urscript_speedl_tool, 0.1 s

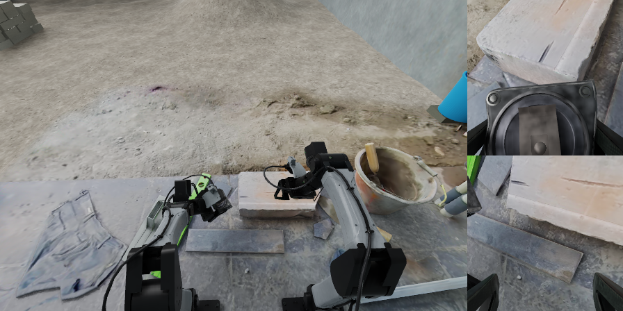R 173 638 363, -42 90 15, 89 38 23, 76. L -68 741 390, 69 58 43, 44 13 -89, 68. Camera 868, -1 75 66, 100 2 0

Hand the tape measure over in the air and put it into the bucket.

speedl(in_tool([0.047, -0.010, 0.046, 0.96, -0.22, 0.09]), a=5) # right
rq_move(56) # right
speedl(in_tool([0.198, 0.049, 0.122, -0.22, 0.61, 0.38]), a=5) # left
rq_move(184) # left
